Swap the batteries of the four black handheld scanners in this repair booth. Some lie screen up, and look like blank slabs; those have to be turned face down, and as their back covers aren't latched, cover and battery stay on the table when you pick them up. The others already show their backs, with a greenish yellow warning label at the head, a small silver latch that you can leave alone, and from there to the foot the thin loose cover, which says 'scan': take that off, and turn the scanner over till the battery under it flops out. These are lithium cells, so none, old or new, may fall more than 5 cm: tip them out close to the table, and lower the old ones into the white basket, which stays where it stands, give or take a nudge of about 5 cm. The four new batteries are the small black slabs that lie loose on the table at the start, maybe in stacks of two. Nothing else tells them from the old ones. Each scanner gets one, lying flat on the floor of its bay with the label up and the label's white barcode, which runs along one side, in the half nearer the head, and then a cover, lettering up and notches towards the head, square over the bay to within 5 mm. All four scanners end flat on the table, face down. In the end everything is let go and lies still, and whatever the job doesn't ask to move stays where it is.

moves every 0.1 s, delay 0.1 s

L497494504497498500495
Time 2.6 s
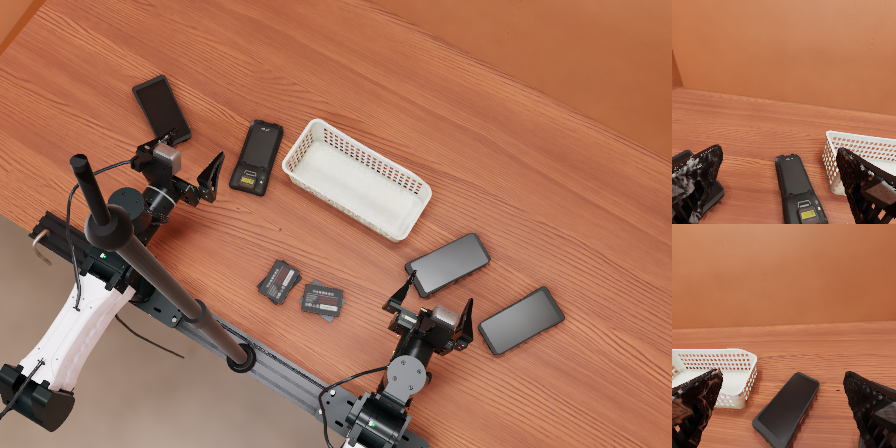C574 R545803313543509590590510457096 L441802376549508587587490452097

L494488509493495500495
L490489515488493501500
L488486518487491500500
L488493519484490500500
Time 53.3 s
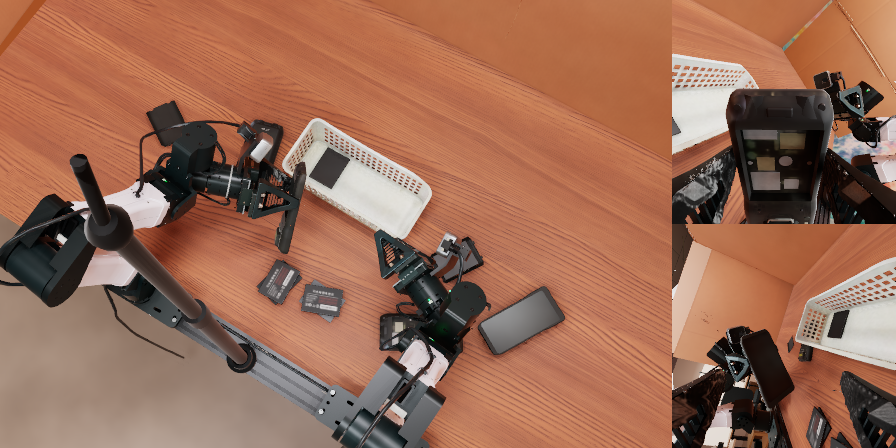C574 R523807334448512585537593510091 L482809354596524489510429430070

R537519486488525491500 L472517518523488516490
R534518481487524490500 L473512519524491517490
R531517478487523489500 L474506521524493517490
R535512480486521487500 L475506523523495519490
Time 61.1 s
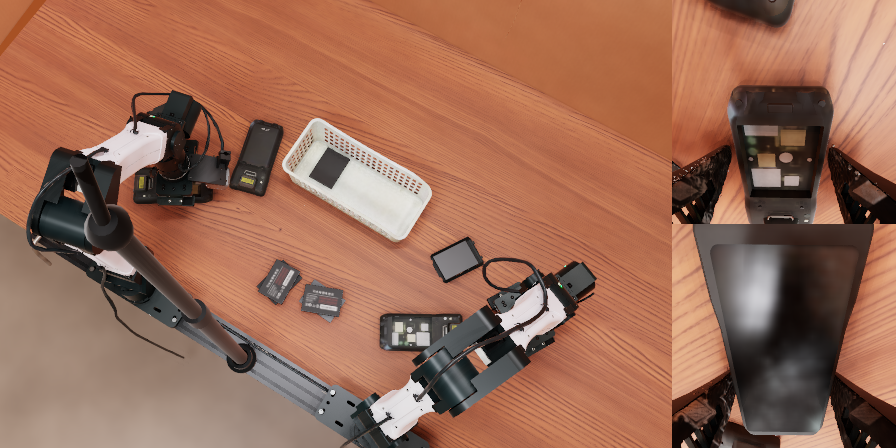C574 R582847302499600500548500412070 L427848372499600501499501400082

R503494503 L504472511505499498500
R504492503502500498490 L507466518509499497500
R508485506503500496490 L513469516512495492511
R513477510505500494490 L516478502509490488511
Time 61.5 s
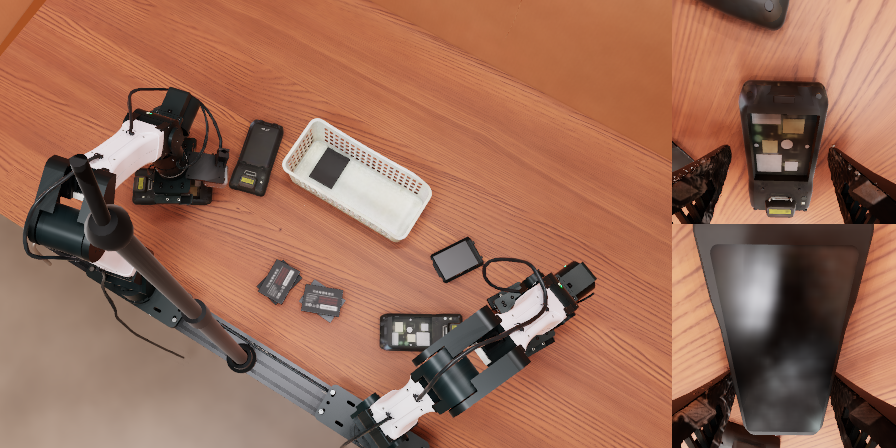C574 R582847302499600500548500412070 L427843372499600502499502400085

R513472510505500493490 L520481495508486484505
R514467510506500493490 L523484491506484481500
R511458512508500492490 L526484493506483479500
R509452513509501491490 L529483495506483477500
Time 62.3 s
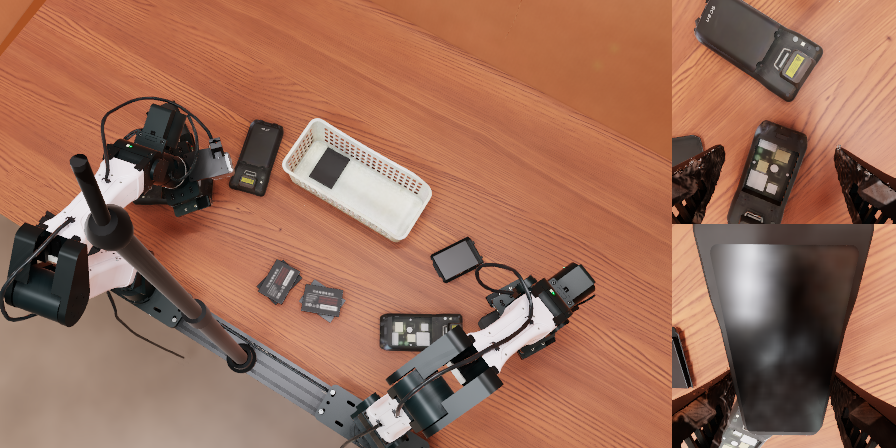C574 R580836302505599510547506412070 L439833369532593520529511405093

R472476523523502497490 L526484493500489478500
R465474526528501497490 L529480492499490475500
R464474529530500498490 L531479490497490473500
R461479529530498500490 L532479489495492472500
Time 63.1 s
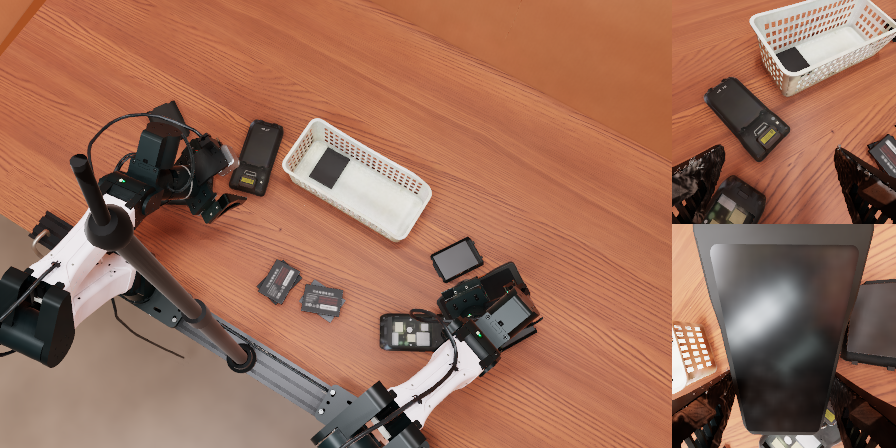C574 R561831312511583555550543425070 L455822366568568529546493411093

R457473526528489505490 L532481484486502473500
R457471525527486505490 L531481482484505474500
R456471524527485506490 L531481482482507475500
R455471523526483506490 L530482481481509477500
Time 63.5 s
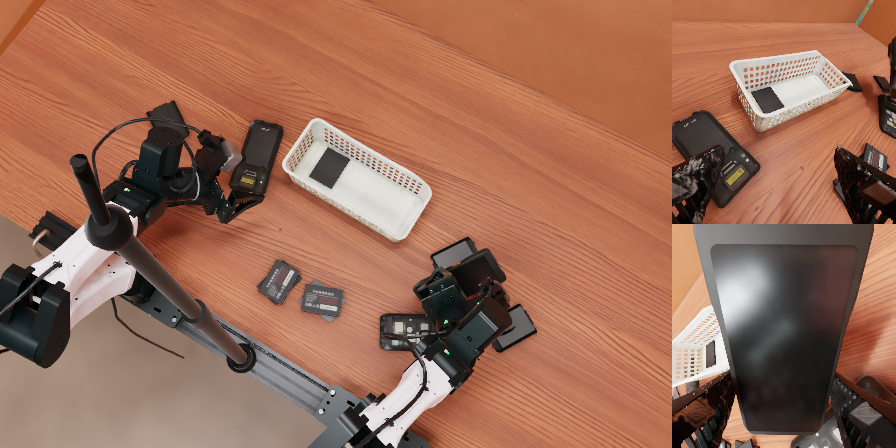C574 R550826319505565575556561444070 L465816364585548524539474412093

R454472521524481507490 L530482480480511479500
R457474522521479508490 L530480480480514481500
R459477524520478508490 L530478482481516482500
R461479525518477508490 L530475483482518484500
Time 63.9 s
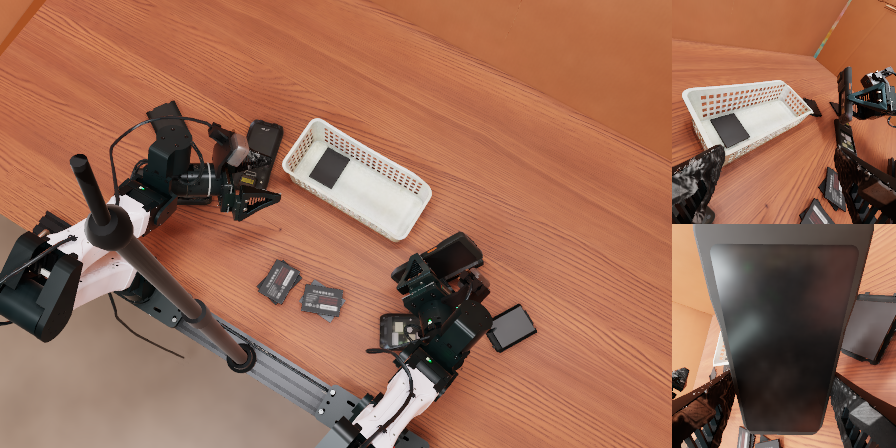C574 R539820326490545589562572470070 L475809361596528509520457412093

R460482523516476509490 L531473484482520485500
R459480519515475508490 L531471485483522488500
R457479515514474508490 L531471486483523490500
R454479510513473507490 L528473486485523492500
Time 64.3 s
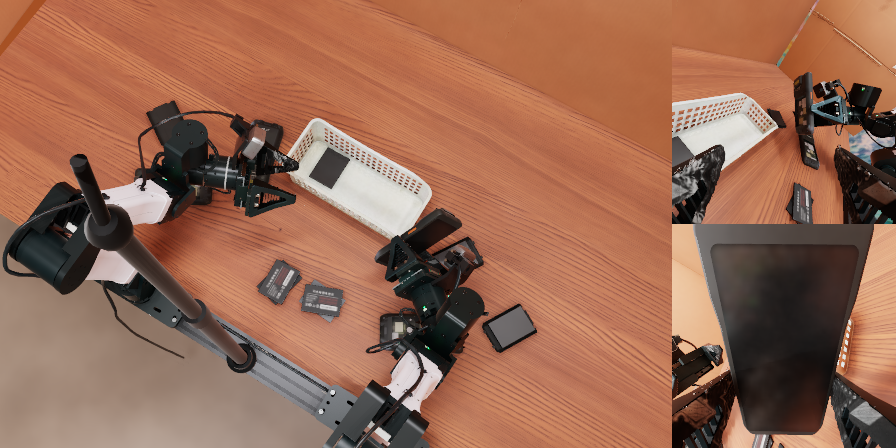C574 R531816335470527591563577498070 L484803358598511487495443418093

R453479507513473506490 L525476486486523495500
R452479502512472505490 L521479488488520497500
R452480497510472504490 L519480489491518498500
R458478501510473503490 L516485490493514499500
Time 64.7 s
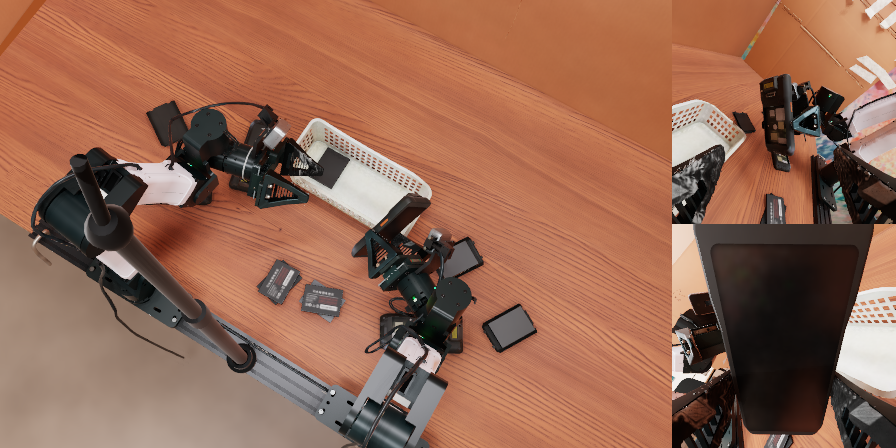C574 R518811338448513584559577524070 L492798354594502465475435428093

R465474508512474501490 L514487492496511500500
R472476511510477501490 L513490493498508500500
R476478510509480500490 L513490495500506499500
R478482506507483500490 L512492495500504499500
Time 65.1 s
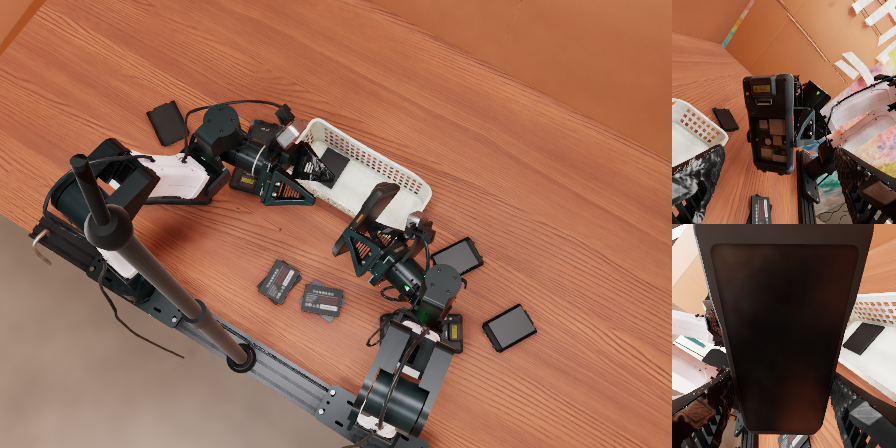C574 R508807340430505571550574544070 L496796352589501455468431435093

R481484505506485500490 L512492496501504498500
R484484505506487500490 L510496495500503499500
R486485505505488499490 L508499495499503500500
R489487505504491499490 L506499495
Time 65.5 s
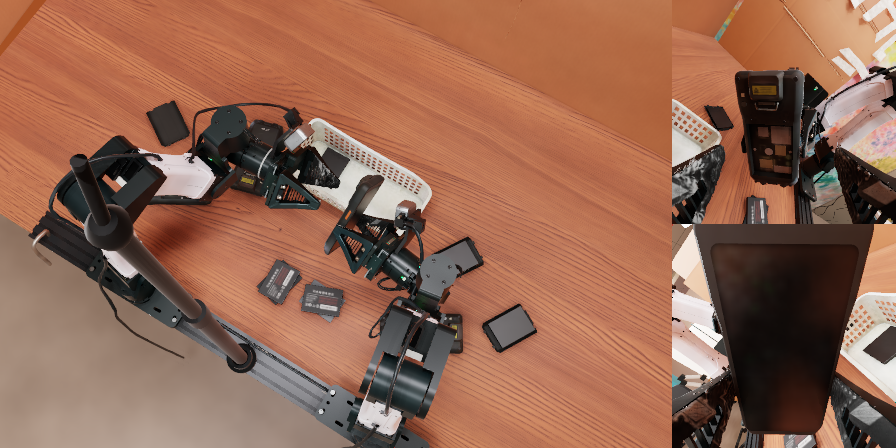C574 R504805341422502562544572553070 L497797350587501451466430438093

R489487505505491499490 L505497497
R488487505506491499490 L504495499
R488489503504491499490 L504496499
R489492501502492500490 L504495499
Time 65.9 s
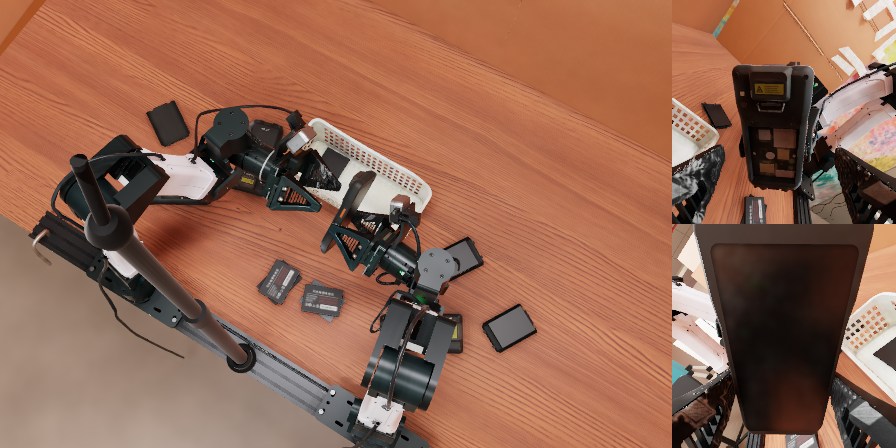C574 R502804341418501557541571557070 L498798349587501450465429438093

R489494499501493500490 L504496500
R491493500502494500490 L503496501
R493492501502495500490 L503496502
R494492502502496500490 L502497502
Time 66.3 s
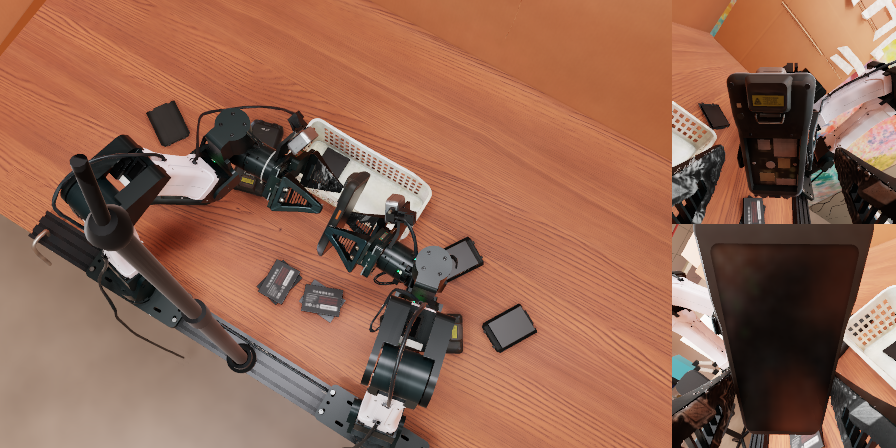C574 R500805341416501554538572558070 L498797348586500450465429439093

R495491502502496499490 L501498502
R495491503503496499490
R495489503505496499490
R496489503505497498490
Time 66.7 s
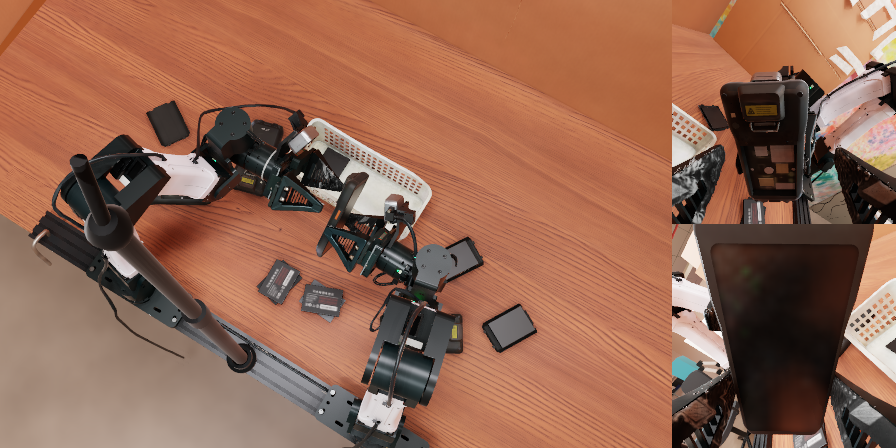C574 R499805341415501553537573558070 L499797348586500450464430439093

R498496502
R499497500
R499494500504500499490
R500494500504500499490
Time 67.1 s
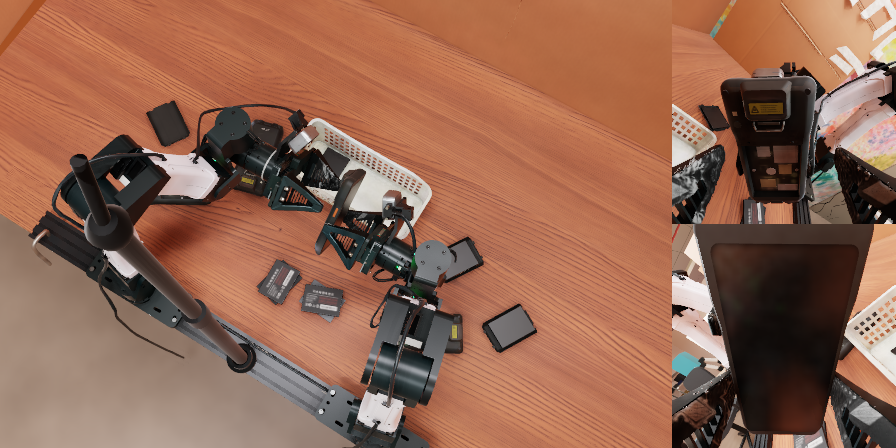C574 R499804341414500551536572559070 L499797348586500450464430439093

R500497500
hold
hold
L506496500501500499500
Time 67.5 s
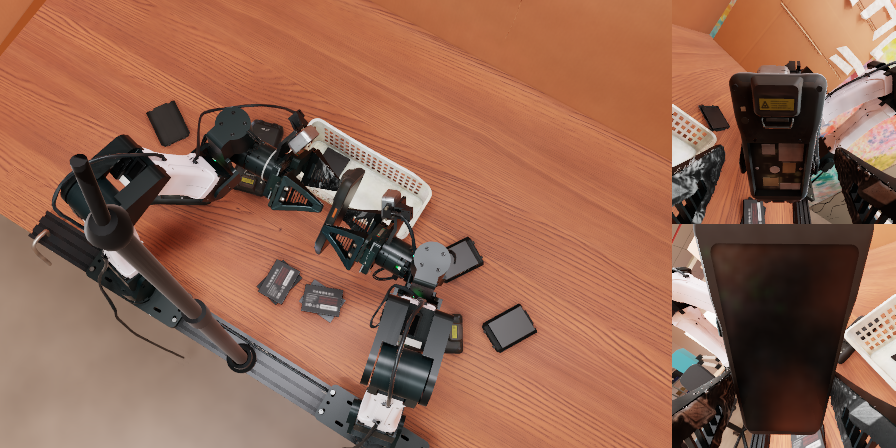C574 R499803341414500551536570561070 L499797348586500450464430438093

L512492500503500498500
L514494498
L513499496
L508503497500500501500
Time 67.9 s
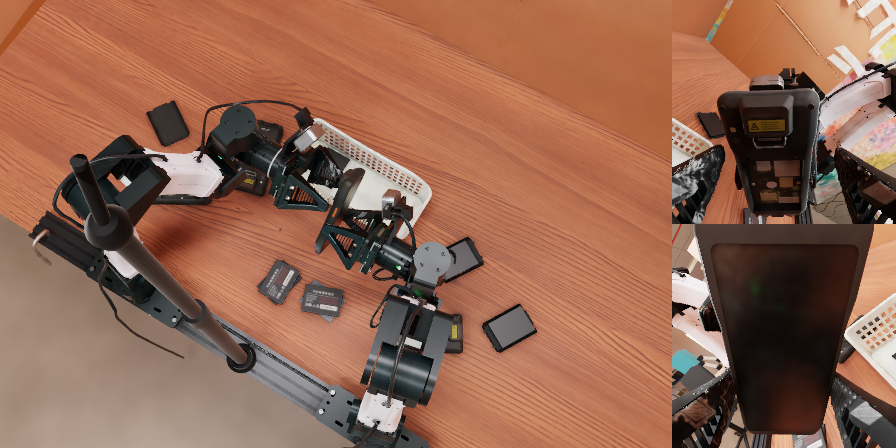C574 R499803341414500551536571560070 L502794348586499449462432437093

L505507498
L503508497499499502500
L502510495498499503500
L501511494498499503500
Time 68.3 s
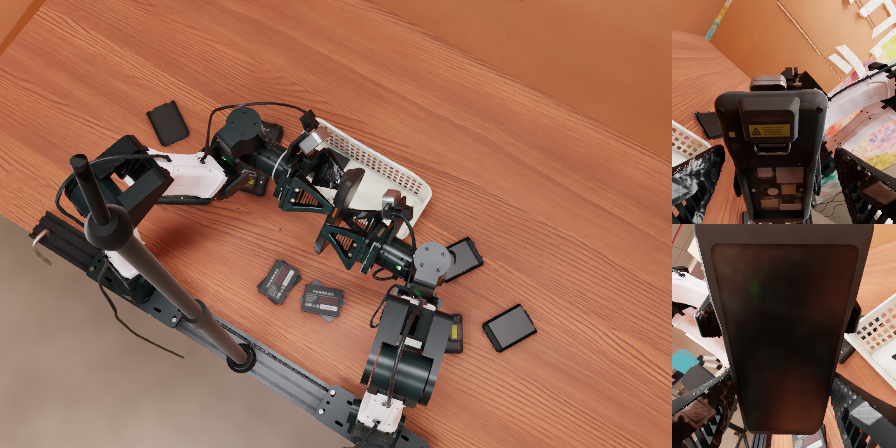C574 R499803341414500551536571561070 L503795347586500448462431438093

L500510496498499503500
L499510497498500503500
L499510497498500503500
L499509497
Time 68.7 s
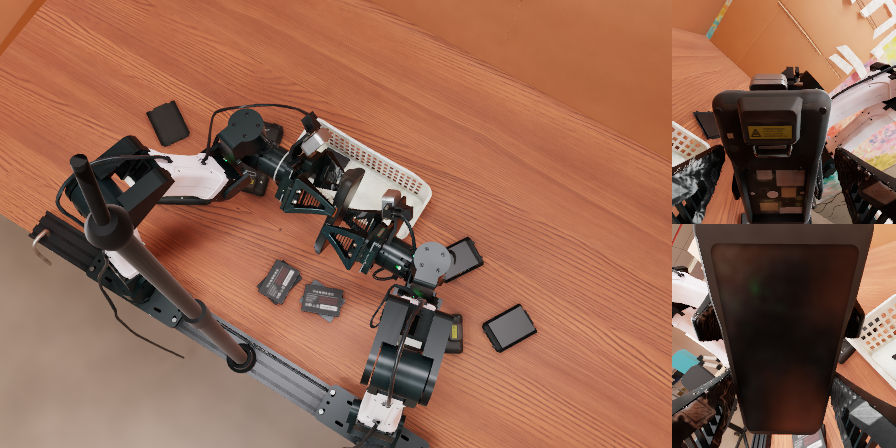C574 R499803341414500551536571561070 L504795347586500449463431438093

L499509497
L499508497
L498507497
L498506497
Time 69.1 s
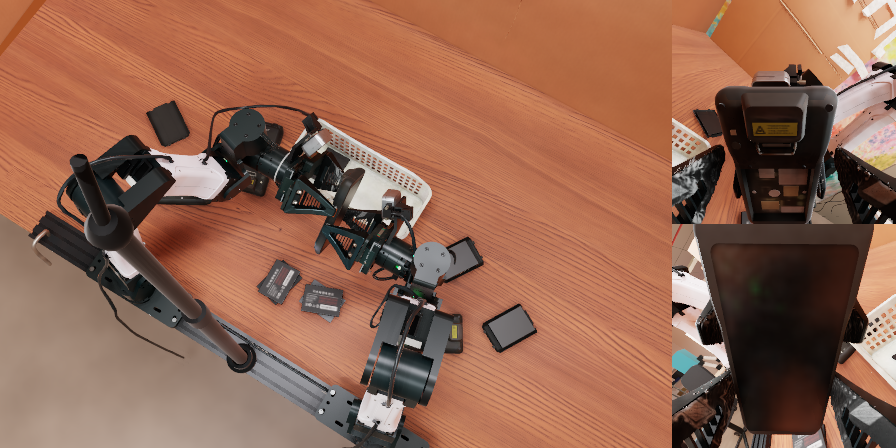C574 R499803341414500551536571561070 L504796347586501448464430439093

L498505498
L499503499
hold
hold
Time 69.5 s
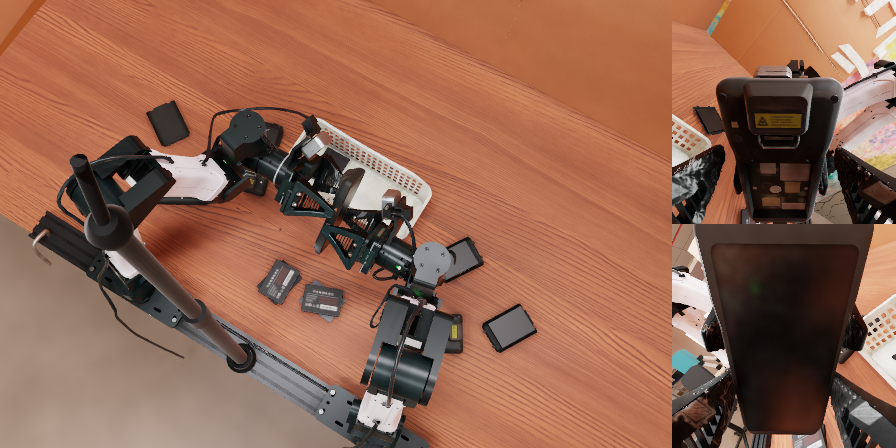C574 R499803341414500551536571561070 L504797346586501448464429439093

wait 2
L500500500500500500460
L500500500500500500460
L500500500500500500478
L500500500500500500479
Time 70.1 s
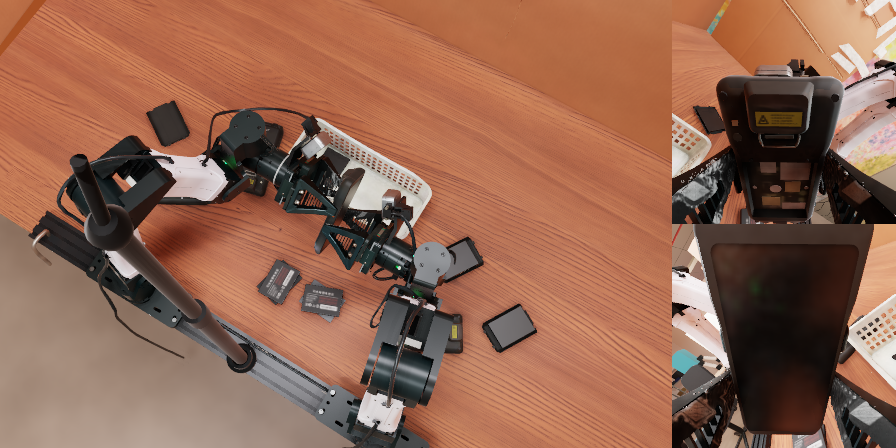C574 R499803341414500551536571561070 L503797346586501448464429439071

L500500500500500500479
L500500500500500500479
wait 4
R500500500500500500522
R500500500500500500522
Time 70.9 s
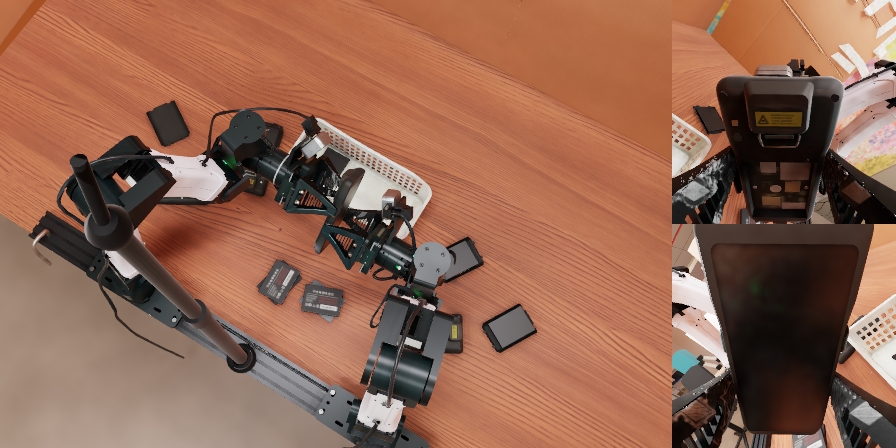C574 R499803341414500551536571561072 L503797346586501449464429439071

R500501500500500500516
R500503500 L500497500
R500503500 L500496500
R500503500 L500496500
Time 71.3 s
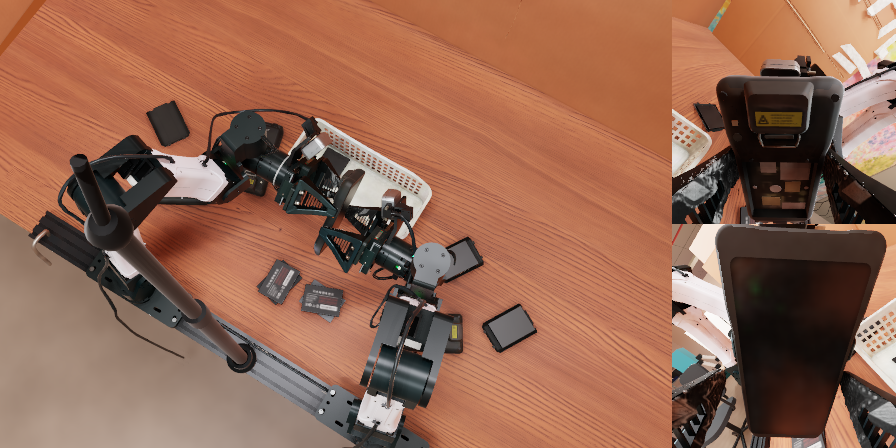C574 R499802341414499551536570562091 L503798346586502449465428440071

R506501496 L500496500
R512500493500500500500 L500497500
R516500489 L494490502503500497490
R518501487 L488485504504500496490
R509506486498505499481 L483492504505494498490
R500512485498510498481 L478501502504490501490
